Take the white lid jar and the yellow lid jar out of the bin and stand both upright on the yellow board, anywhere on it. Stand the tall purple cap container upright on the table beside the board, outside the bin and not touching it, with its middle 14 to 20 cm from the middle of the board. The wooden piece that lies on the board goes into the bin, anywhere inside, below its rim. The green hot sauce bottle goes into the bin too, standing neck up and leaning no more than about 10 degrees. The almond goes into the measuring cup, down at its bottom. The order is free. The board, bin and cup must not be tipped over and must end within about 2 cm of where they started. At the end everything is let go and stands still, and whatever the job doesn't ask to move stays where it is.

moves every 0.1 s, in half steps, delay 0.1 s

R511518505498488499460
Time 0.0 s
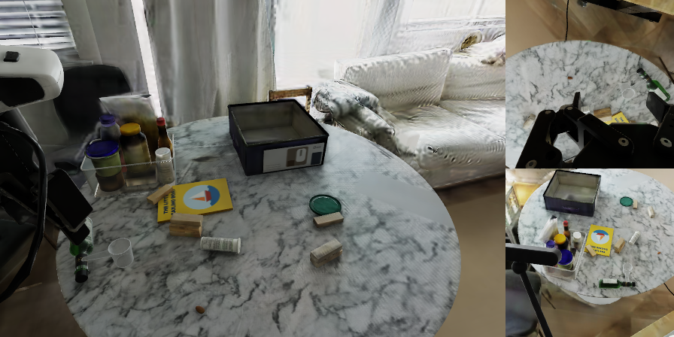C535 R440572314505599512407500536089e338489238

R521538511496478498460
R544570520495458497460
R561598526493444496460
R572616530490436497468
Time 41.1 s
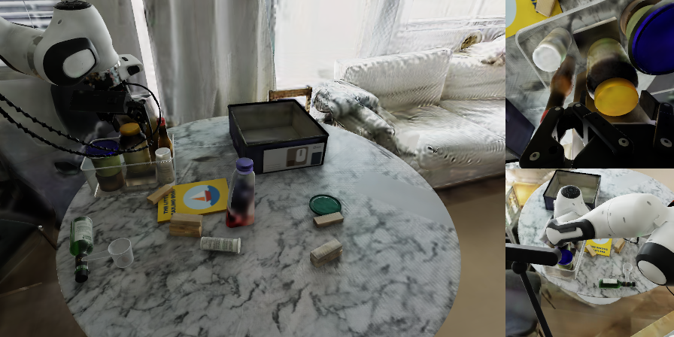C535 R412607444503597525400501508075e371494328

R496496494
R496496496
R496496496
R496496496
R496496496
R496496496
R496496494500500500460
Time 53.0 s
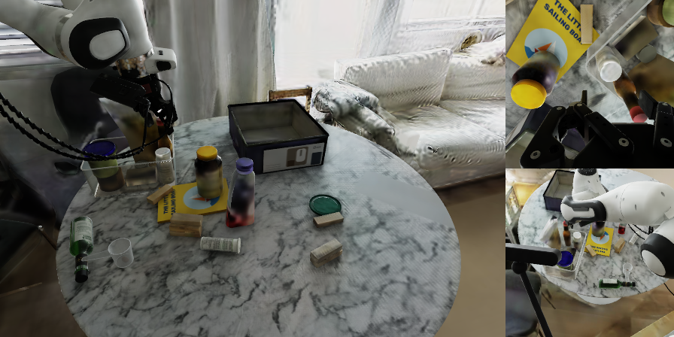C535 R433601434506598517418495558072e375494326

R503568495487524496500
R519548489489514495500
R521526490492510494500
R515508492496508496500
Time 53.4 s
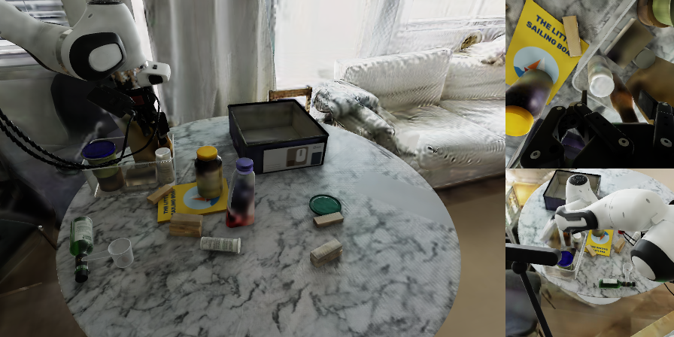C535 R432609434507599512423497564072e373497330

R512500495496506496500
R510498494496506496500
R509500491496506496500
R508502488496506496500
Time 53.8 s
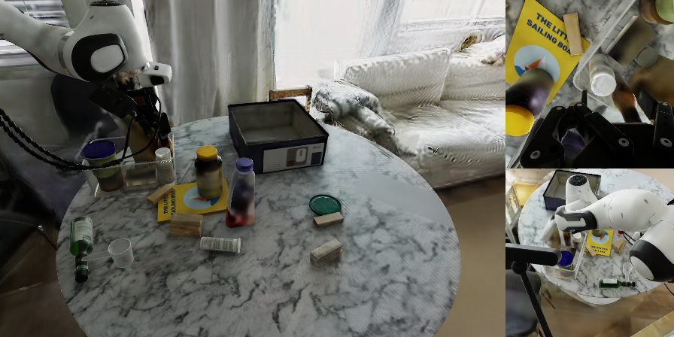C535 R433609434507599512423498564072e373497331

R508504488496506496500
R508504488496506496500
R508504488496506496500
R508504488496506496500
R508504488496506496500
R505504489496504496500
R502504492
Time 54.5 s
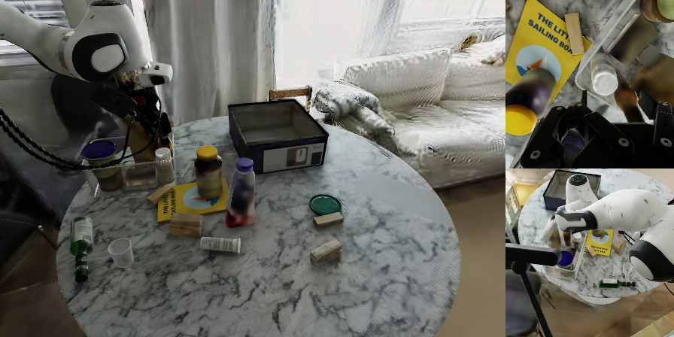C535 R434609434509599512424499565072e373497331

R499502493
R498502495
R499500493
R498500495
R498500495
R498500495
R498500495
R498500495
R496502494
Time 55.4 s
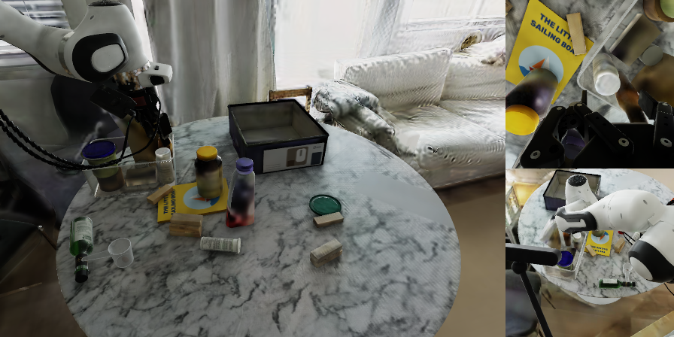C535 R434609434509599511425500566072e373497331

R496502494
R496502494
R498502495
R498502495
R498518495499500502480
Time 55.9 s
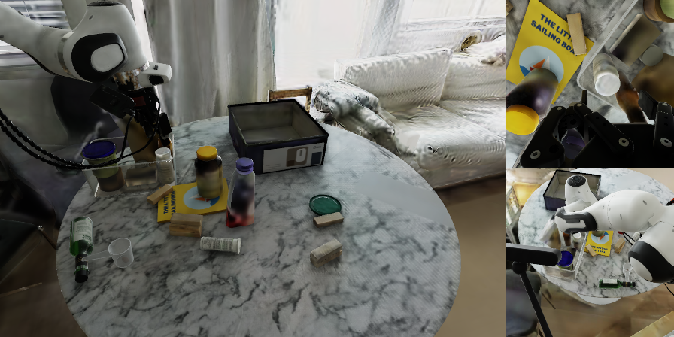C535 R434609434510599511425500566072e373498331

R498530495499502502480
R499534497499502502483
R499536502500502500493
R500532504
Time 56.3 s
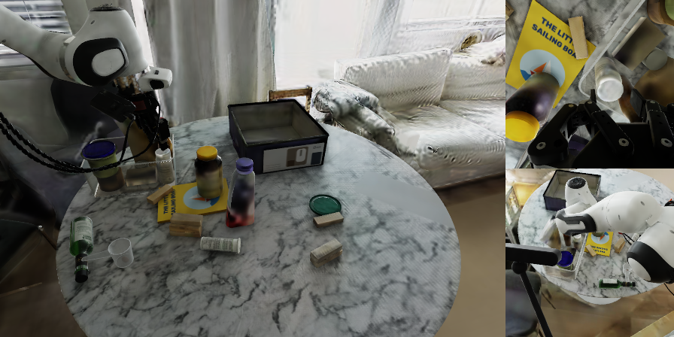C535 R434613432510599509425502566052e373499332

R497526505
R496522507
R494520508
R494520508
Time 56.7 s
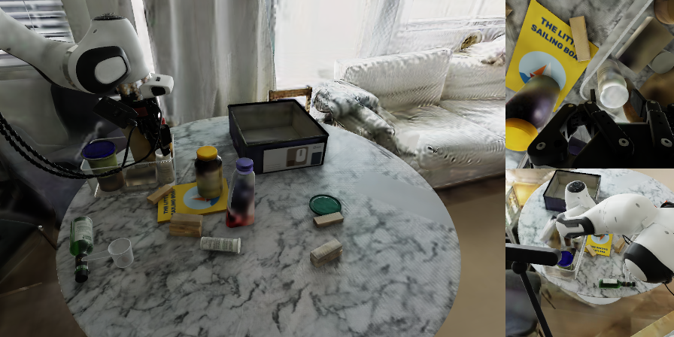C535 R435616432511599508425503566052e373500334

R492520507504500504500
R491516509504500504500
R491512509506500505500
R491508509506500505500
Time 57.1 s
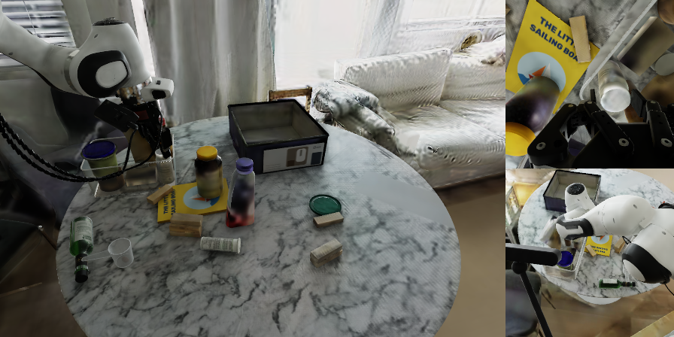C535 R435618432512599508425503566052e373501335

R492506507506500505500
R492506507506500505500
R492504507506500505500
R492504507504500506500
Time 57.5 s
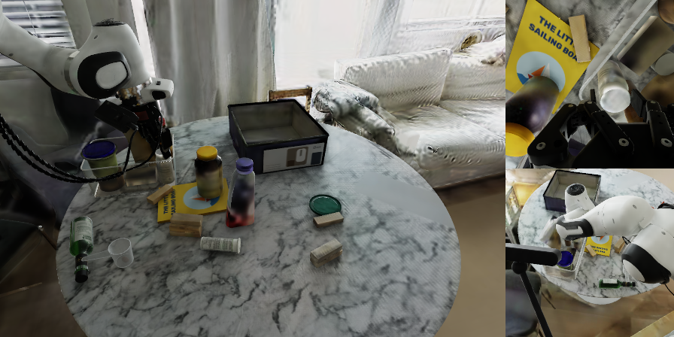C535 R435618432512599508425503566052e373501335

R492504507504500506500
R492504507504500506500
R492504507504500506500
R492504507504500506500
R492504507504500506500
R493504505504500504500
R498502504
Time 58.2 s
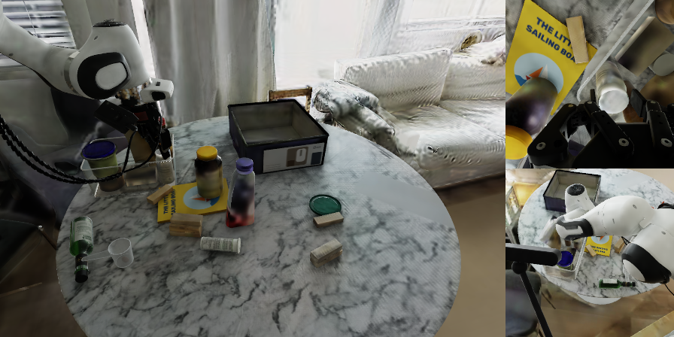C535 R434619433510599509425502567052e373501335

hold
hold
hold
hold
hold
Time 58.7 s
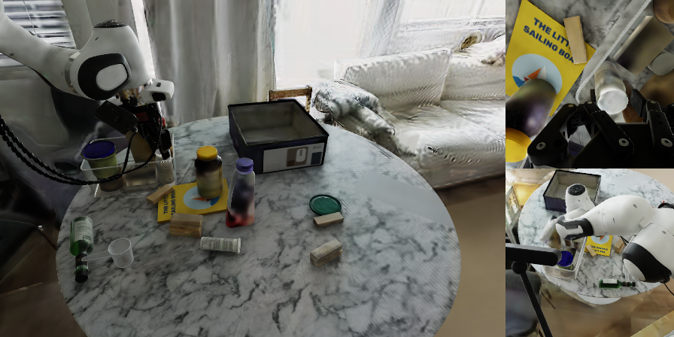C535 R434619433510599510426501567052e373501335

hold
hold
hold
hold
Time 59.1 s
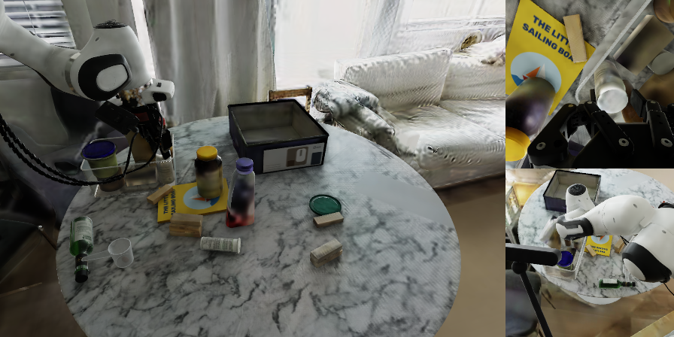C535 R434619433510599510425500566052e373501335

hold
hold
R498498499500500500460
R498498499500500500460
R498498499500500500460
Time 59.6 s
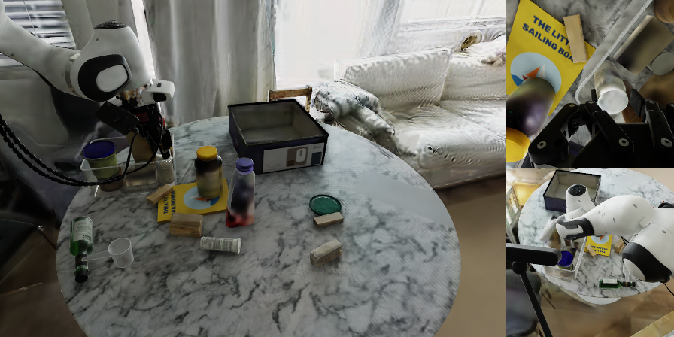C535 R434619433510599510425500566042e373501335

R498498499499500502460
R498498499499500502460
R498498499499500502460
hold
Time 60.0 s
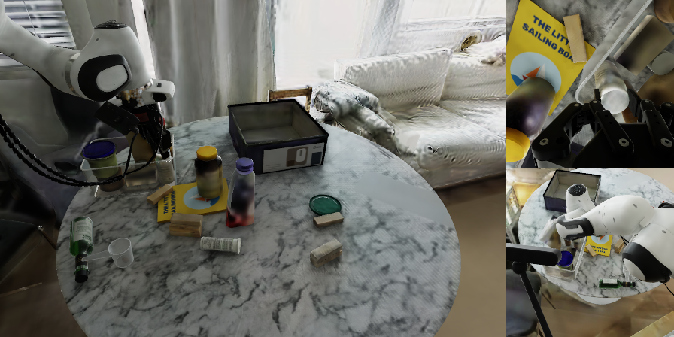C535 R434619433509599510425500566042e373501335

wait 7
R498478499
R500456500
R502428501
R504404500
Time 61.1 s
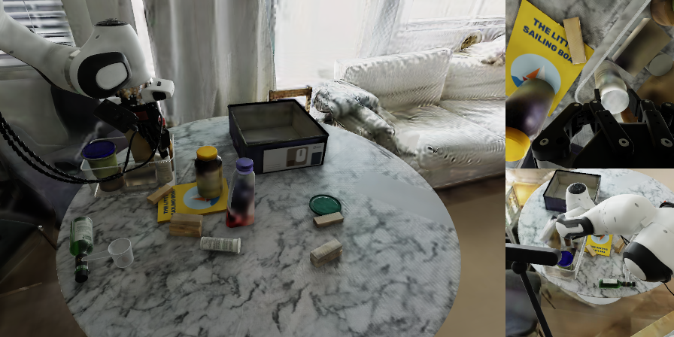C535 R433616433508599510425499566042e373500333

R508382493
R513368487
R515374483499502493490
R513384482499504493490
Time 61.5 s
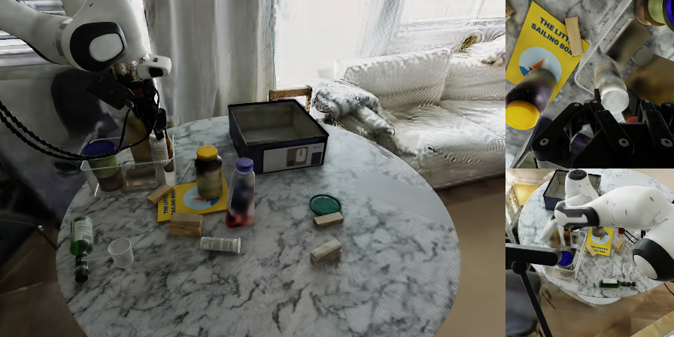C535 R433601434506599511424497565042e373495328

R513410484497504492490
R511432487497506492490
R511462492497506492490
R512482495497506492490
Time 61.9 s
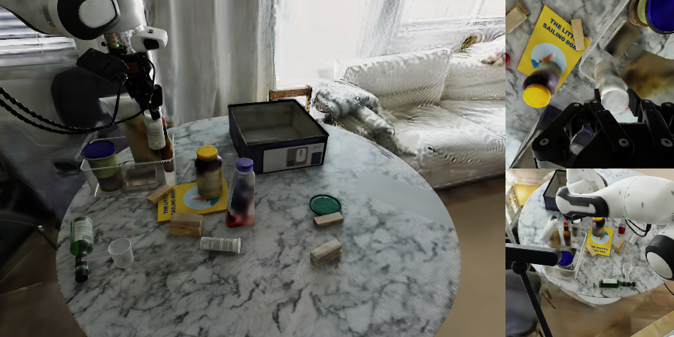C535 R433587432505599512423496564042e373490322

R513494496496506491490
R513498496496506491490
R514498498496506491490
R514498498497508492490
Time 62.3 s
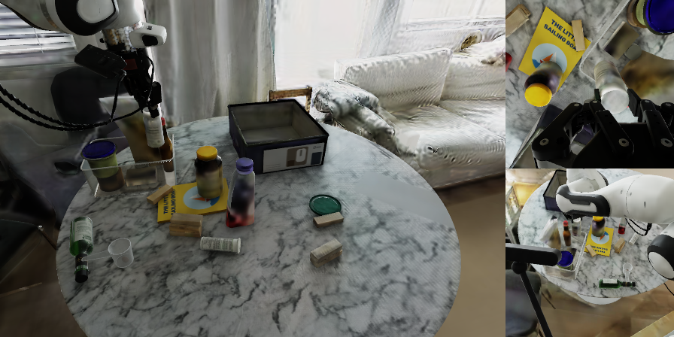C535 R433586431505599512423496564042e373490321

R514496498497508492490
R513496500498506490490
R513496500498506490490
R513496500498506490490
R516496499498506490490
R516496499498506490490
R516496499497506492490
R514482489497506492490
R515466479497506492490
R515480438497506492490
R512500401497508492490
R520530367499508493490
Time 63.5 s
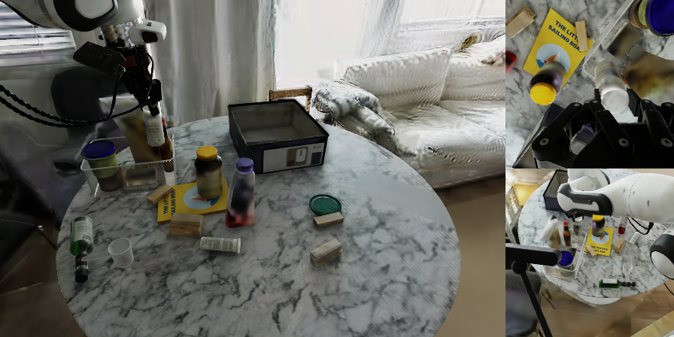C535 R434584427506599510423498564042e373488317

R527552348501506494490
R561562365503504495490
R591564389503502495490
R622564427504500493490
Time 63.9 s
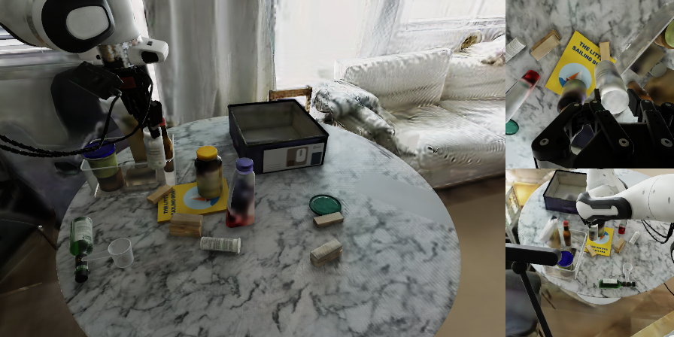C535 R440591409506599509425499566042e374484310

R635566458504502493490
R611582484504502493490
R582600501502500492490
R553598515502500492490
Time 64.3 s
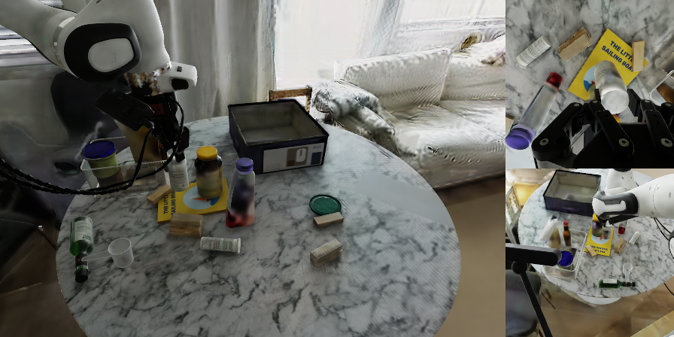C535 R456602399506599510425498566042e379486312

R532590521501500494490
R524568523501500494490
R523546521502500492490
R525532517502500492490
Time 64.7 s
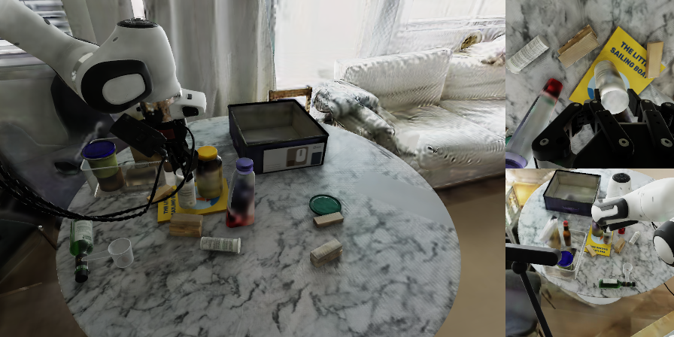C535 R457615399506599509425499566042e381490319

R524526514504502493490
R525518513503502495490
R525512513503502495490
R525508513504500493490
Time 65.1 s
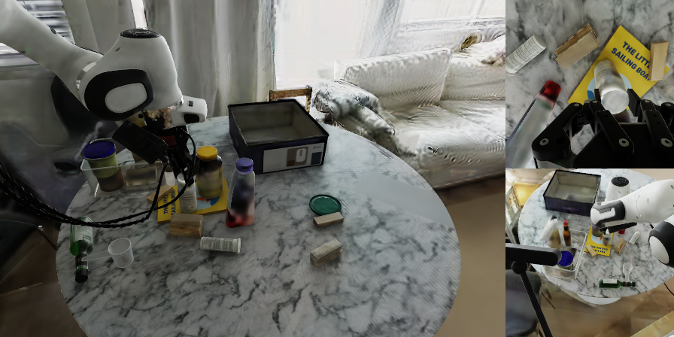C535 R457617400506599509425499566042e382492321

R522506513504500493490
R521504513504500493490
R521506511501502494490
R521506511501502494490
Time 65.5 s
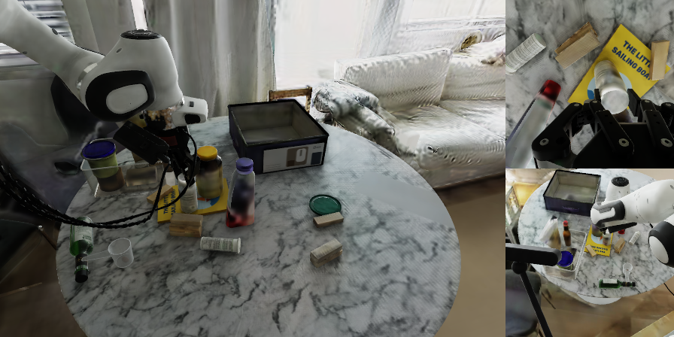C535 R458617400506599509425499566042e382492321

R521506511501502494490
R521506511501502494490
R520504510501502494490
R519504507503502495490
R515504505
R512502504
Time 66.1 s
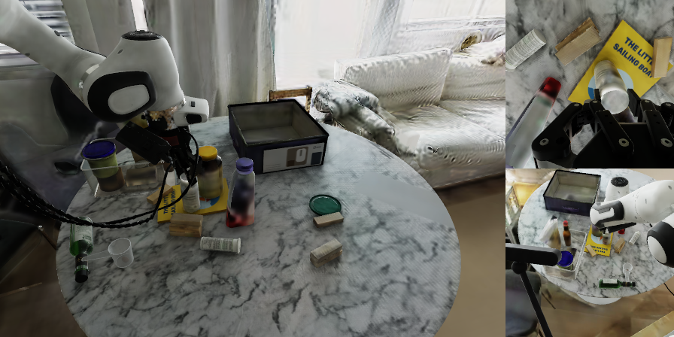C535 R459618401508599510424499566042e382492322

R510500503
R507500504
R507500504
R505502503
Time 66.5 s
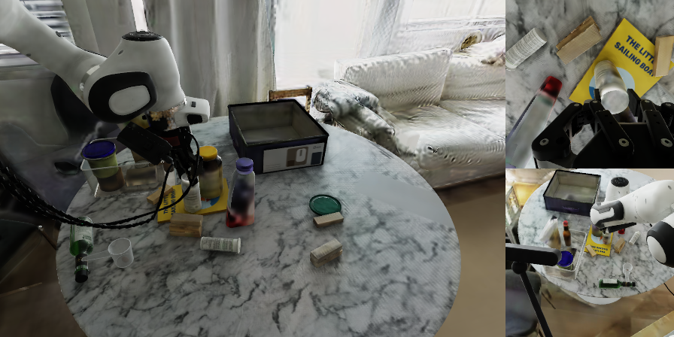C535 R460618401508599510425499566042e382493322

R505502503
R505502503
R505500503
R505500503
R504500502
R504500502
R504500502
R504500502
R504500502
R504500500
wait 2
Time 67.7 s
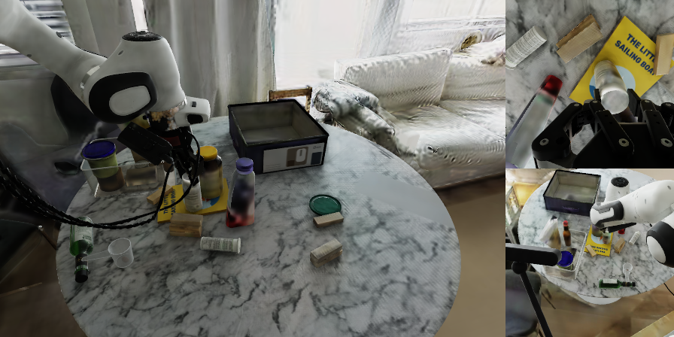C535 R460618401509599511425500566042e382493322

hold
R502500501498500499514
R500500500498500499514
R500500500498500499514
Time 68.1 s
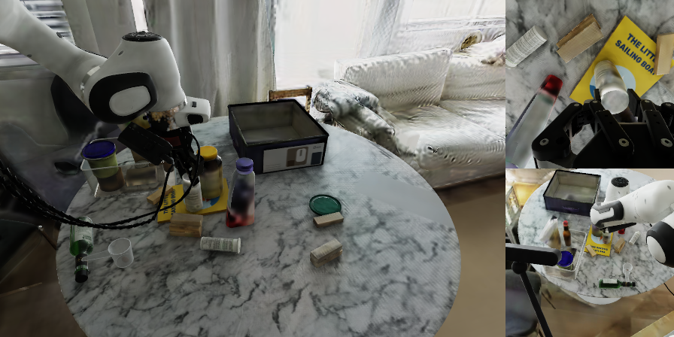C535 R460618401509599511425500566048e382493322

R501502498498500499508
R499502497
R499504497
R499504497
R500504496
R500504496
R500504496
R500504496
R500504496
R499504497
R497480496
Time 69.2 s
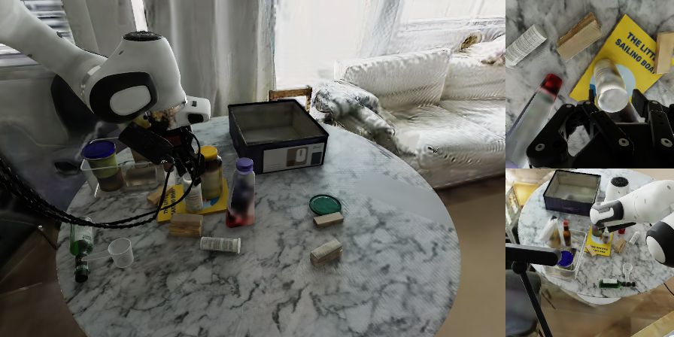C535 R460618402509599511425500566056e382493322

R496458498
R464432509507496495500
R429412516513490491500
R382434526524482483500
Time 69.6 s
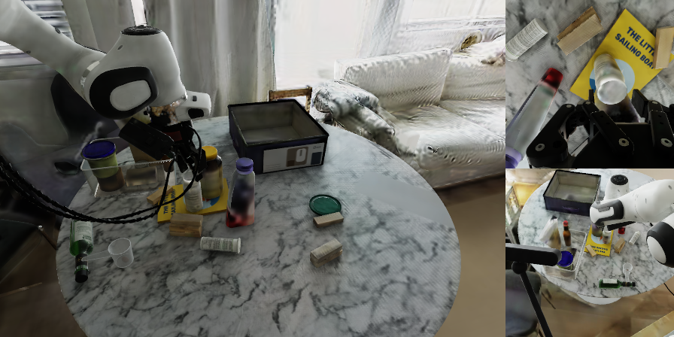C535 R461614404511599513424500565056e381492321

R345464528531476478500
R347524515528478480500
R360568504522482487500
R409590490513490493500
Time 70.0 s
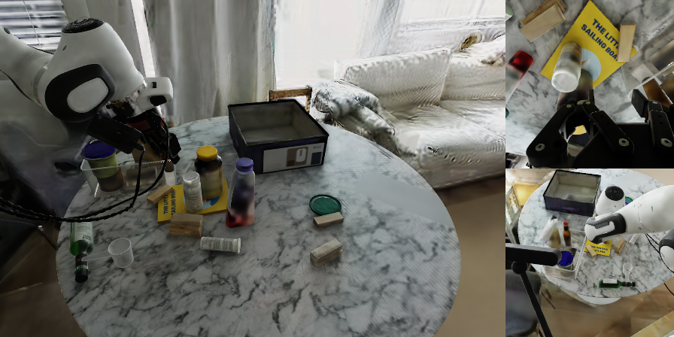C535 R441611413520593530417500555056e375487317

R452594485506496496500
R485580486
R501564489
R503538495
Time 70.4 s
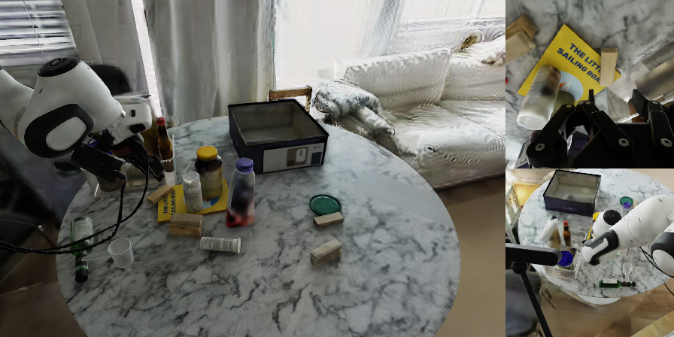C535 R435625411521592532416500555056e375490321

R500516500
R496500503
R496494504
R496494504
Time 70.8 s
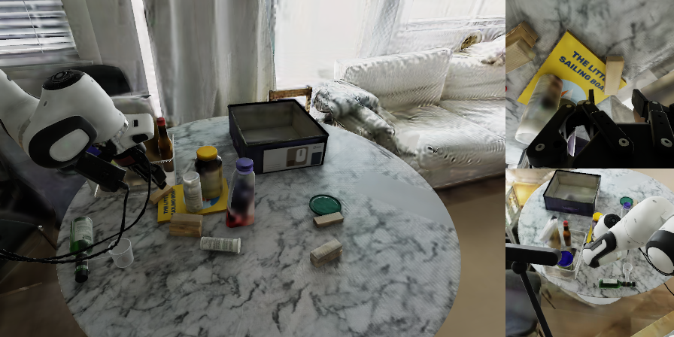C535 R435627411521592532416501555056e377492323

R495496502
R495496502
R495496502
R495496502
R495496502
R495496502
R496496500
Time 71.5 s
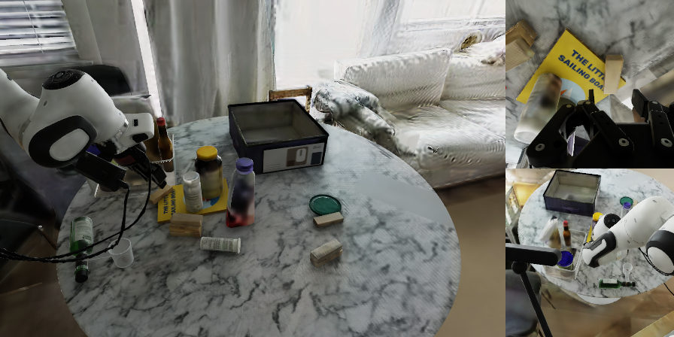C535 R435627411521592532416500554056e377492323

R496496498
R499496497
R499496497
R499496497
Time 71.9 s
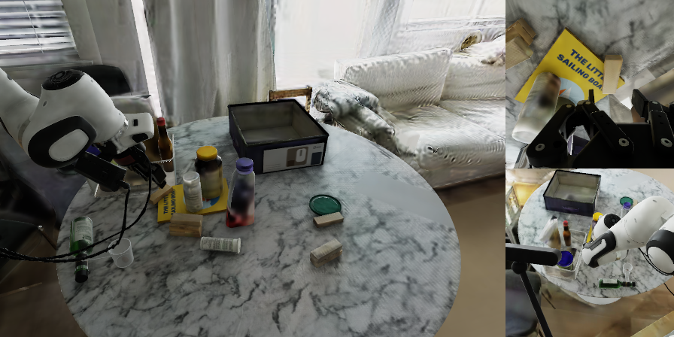C535 R435627411521592532416500554056e377492323

R496496498
R496496498
R489516495500500500487
R485530490500500500487
R484538487500500500489
R488544487
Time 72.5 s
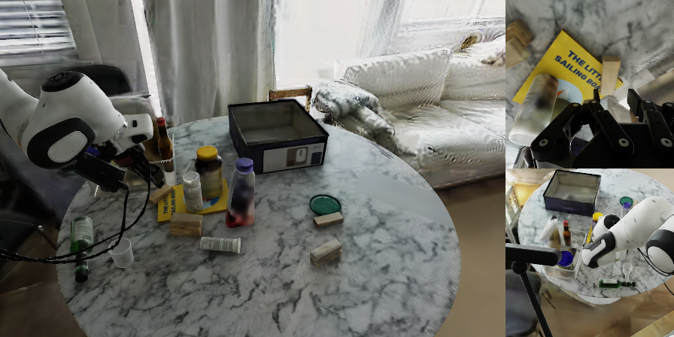C535 R434628411521592533416500554043e378492324

R495544488
R498538490
R499532493
R500524496
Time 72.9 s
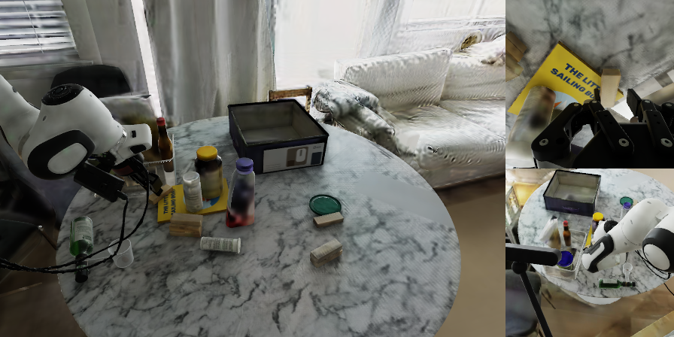C535 R433635410521592533416500554042e380495326

R501522498
R500522500
R502522501
R502522501
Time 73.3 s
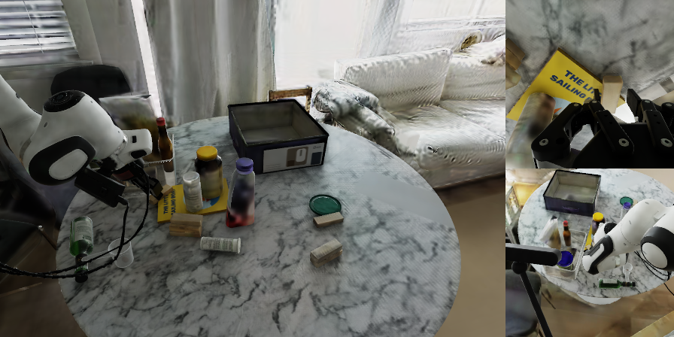C535 R432637409521592533416500554042e381496327

R501518503
R503512504
R503508504
R503506504
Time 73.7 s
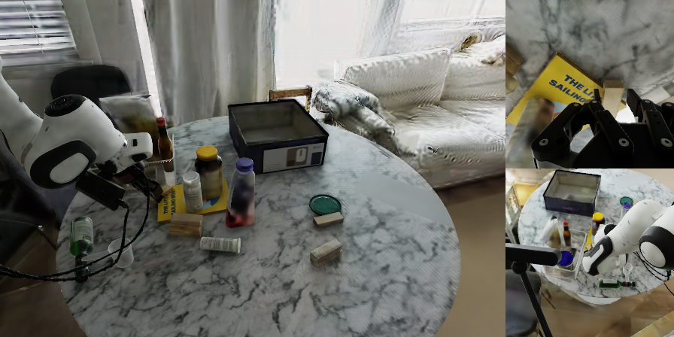C535 R432638409521592533416500554042e382497328

R501506503
R501506503
R501506503
R501504503
R501504503
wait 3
R500502500500500500460
R500502500500500500460
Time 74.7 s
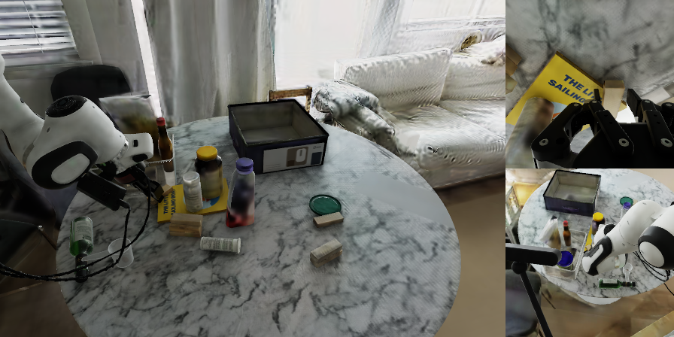C535 R433639410521592533416500554041e382498329

R500500500500500500460
R500500500500500500470
R500500500500500500476
R500500500500500500476
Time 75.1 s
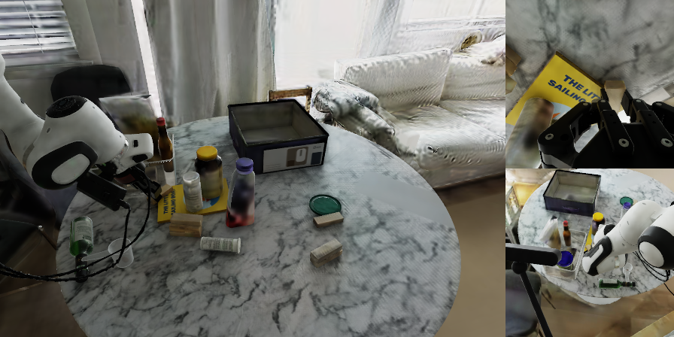C535 R433639410521592533416500554025e382498329

R500500500500500500476
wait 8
R500478500
R500456500
R499414497
R496376494
R487342498
R476322499
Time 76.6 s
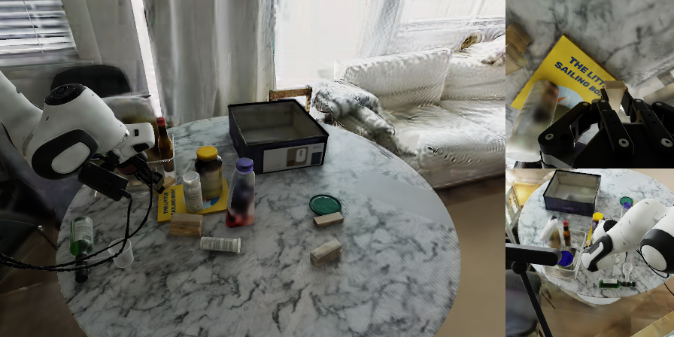C535 R435630412523591533415502553025e378494325

R464346513483490503490
R454378524467480499490
R454418547453468496490
R463448564442464491490
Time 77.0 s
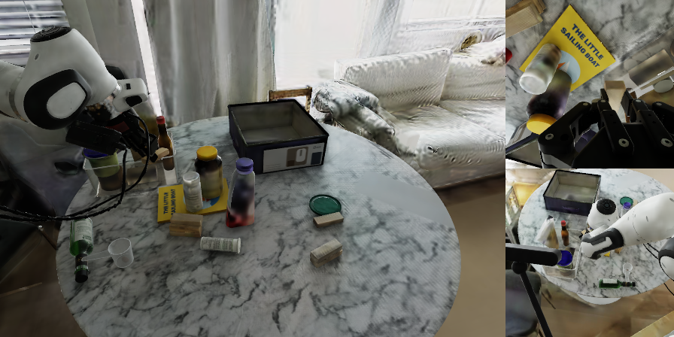C535 R432609416521594527411507545025e370486316

R478476572438460489490
R491496576436458488490
R504522560453470490490
R513540542470484492490
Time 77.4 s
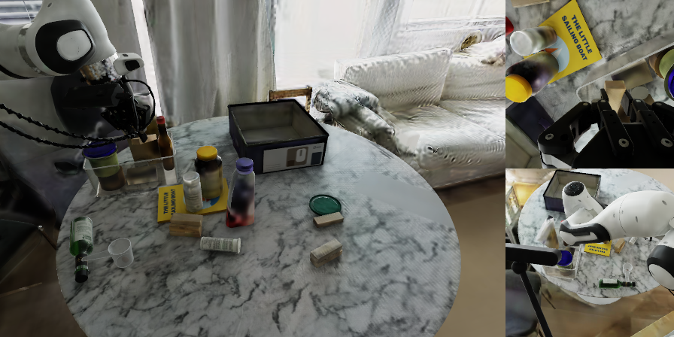C535 R425603426519598506404518521025e367490322

R521536517483494494490
R521520499488500496490
R517500493492502498490
R510488494494502499490
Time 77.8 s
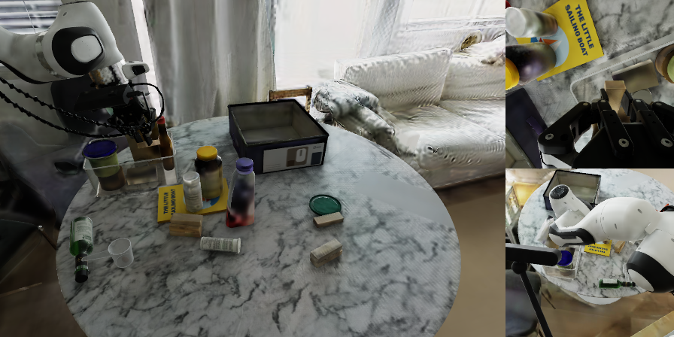C535 R426609431522597499404522514025e366497331

R506484492
R504488491
R504490488
R504490488
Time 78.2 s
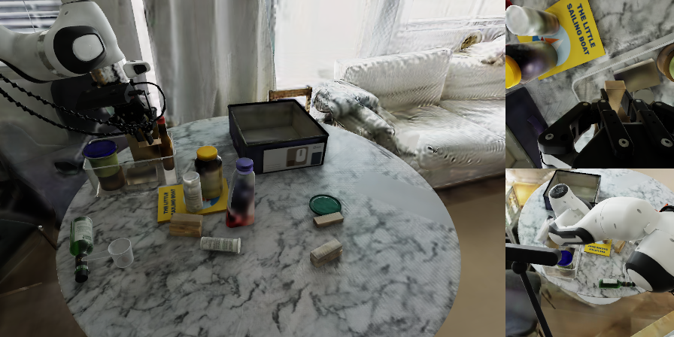C535 R426609431522597499404522514025e366497331

R504490488
R504490488
R504490488
R504490488
R504490491
R504492493
R503494495
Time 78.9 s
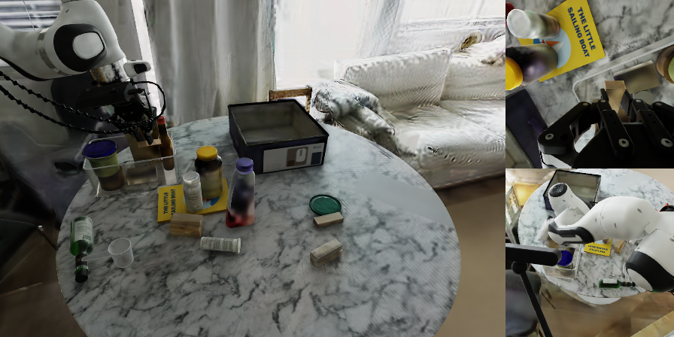C535 R426608430522597497404522514025e367497331

R502496496
R500498496
hold
hold
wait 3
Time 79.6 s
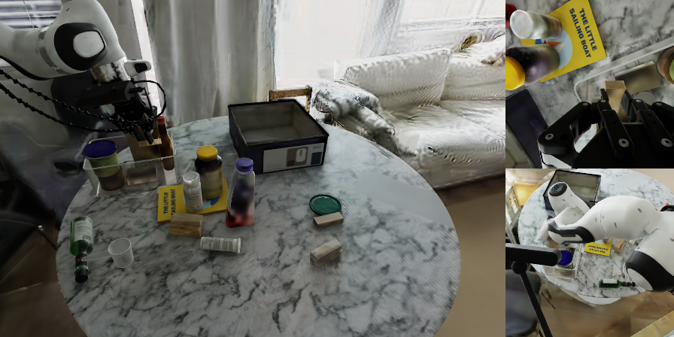C535 R427608430522597496404523514025e367497331

hold
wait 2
R502518501495498502490
R506540505487494503490
R513562515481490506490
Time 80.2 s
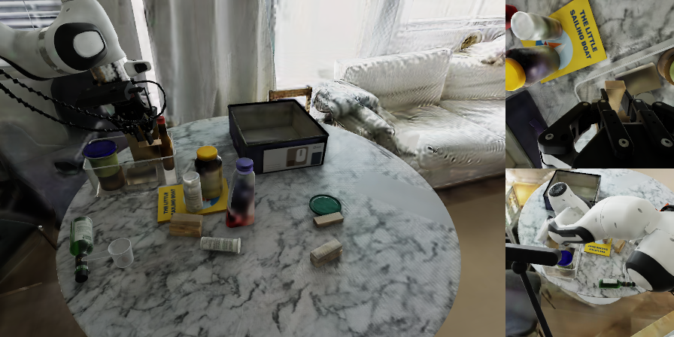C535 R426609429522597494403522513025e367498332

R521576526478486504490
R521568530482486504490
R517566533487488504490
R511558532488490505490
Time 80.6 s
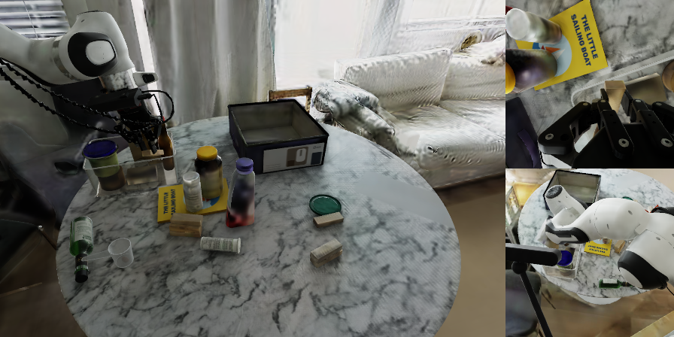C535 R429617429521597485403522507025e369504337

R506542528493492505490
R502540523497494505490
R503542517499494506490
R499544515499496506490
